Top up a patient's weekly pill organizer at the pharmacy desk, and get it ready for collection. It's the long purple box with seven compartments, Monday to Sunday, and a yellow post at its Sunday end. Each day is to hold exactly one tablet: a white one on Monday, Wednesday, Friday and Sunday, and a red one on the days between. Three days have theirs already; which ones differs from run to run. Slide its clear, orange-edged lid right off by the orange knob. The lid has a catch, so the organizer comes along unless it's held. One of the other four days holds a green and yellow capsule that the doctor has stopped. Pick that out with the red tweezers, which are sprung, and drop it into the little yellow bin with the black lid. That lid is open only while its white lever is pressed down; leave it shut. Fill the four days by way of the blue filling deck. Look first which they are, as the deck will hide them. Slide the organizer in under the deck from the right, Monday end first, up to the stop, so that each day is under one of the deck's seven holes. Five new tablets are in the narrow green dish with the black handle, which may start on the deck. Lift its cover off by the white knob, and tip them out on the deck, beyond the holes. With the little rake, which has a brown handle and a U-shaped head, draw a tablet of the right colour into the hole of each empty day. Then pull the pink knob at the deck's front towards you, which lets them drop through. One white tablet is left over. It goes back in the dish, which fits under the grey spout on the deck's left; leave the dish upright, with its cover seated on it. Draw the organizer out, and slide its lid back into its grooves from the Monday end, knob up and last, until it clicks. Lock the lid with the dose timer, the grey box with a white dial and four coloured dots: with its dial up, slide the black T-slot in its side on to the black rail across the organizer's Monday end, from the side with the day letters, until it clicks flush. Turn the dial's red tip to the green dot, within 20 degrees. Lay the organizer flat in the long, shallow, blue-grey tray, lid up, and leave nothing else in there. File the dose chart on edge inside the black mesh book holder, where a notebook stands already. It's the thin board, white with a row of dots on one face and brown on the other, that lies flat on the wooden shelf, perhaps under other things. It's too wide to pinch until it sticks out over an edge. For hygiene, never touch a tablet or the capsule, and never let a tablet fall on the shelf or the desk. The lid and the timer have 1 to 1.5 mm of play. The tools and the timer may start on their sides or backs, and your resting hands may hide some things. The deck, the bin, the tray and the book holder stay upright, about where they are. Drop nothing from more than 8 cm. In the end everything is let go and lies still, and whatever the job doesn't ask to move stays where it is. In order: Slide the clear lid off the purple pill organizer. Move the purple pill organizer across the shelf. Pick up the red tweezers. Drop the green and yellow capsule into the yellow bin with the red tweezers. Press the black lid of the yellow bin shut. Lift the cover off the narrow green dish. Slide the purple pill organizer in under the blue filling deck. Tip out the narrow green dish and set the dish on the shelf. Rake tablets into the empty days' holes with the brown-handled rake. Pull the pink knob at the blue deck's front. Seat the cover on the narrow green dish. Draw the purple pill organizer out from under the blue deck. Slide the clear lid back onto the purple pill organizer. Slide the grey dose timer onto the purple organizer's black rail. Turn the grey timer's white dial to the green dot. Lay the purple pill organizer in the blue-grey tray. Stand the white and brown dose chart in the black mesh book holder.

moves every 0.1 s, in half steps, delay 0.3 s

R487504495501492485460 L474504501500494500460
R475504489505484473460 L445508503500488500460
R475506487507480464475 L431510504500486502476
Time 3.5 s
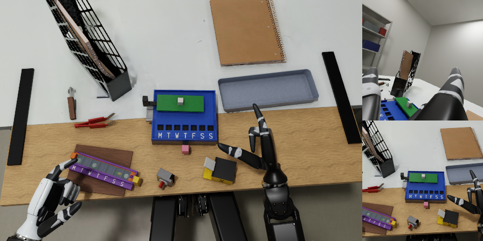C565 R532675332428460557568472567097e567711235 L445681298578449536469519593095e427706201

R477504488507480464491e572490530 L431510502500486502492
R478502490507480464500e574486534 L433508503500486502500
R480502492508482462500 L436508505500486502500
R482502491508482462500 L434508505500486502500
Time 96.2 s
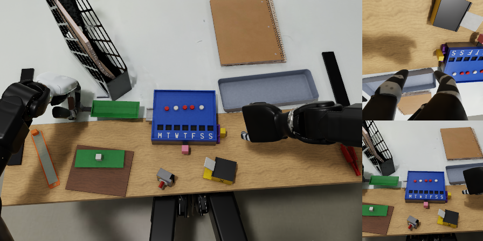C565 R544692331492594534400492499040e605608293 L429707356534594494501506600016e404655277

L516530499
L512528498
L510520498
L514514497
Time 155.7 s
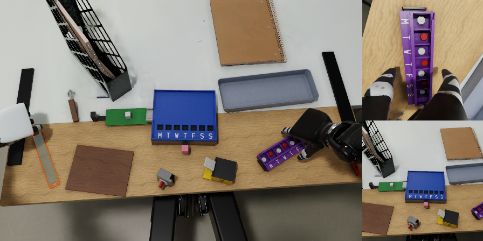C565 R574713333493599513449486585065e620623286 L397714340508597524587482545028e394644269

R496498499
R496498501
R496498501
hold
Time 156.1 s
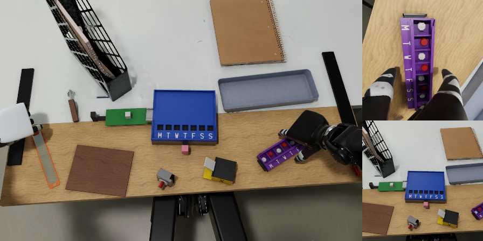C565 R572714332493599513449485584065e619624287 L397714340508597524587482545028e394644269

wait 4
R502510500500498500496 L500510502
R502520500 L500518502
R504524499 L502524502
R504518497 L502522498
R504516497 L500518498
R502516500 L500516500
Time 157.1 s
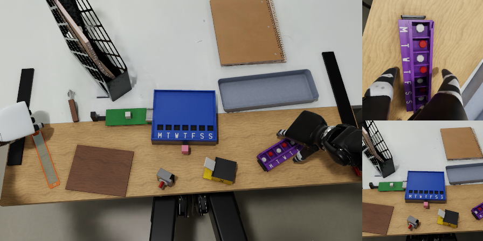C565 R572715333492599513448485584065e619625287 L398715342509596525588481544028e395645270

R502518500 L500518500
R502520498 L502518500
R502518498 L500516500
R504512497500498498493 L500512498498500500493
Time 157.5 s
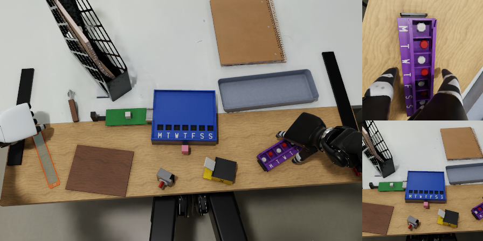C565 R572718333491599513449485584065e618627287 L398717342509597525588481544028e397648272

R504506497500498498493 L499508496498500500493
R502502500500498498487 L499506496498500500487
R502502500500498500487 L497506495498500500487
R502502500500498500487 L497506495498500500490
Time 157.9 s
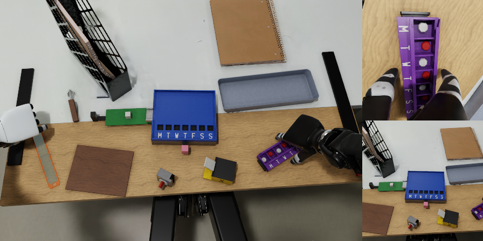C565 R572720332492599512448485584061e618629288 L398719343509597525588481544028e399650273

R502502500500498500487 L497506495498498500492
R502502500500500498493 L497504496498498500495
R502502500500500498493 L495504497498498500495
R502500500500500500493 L495504497
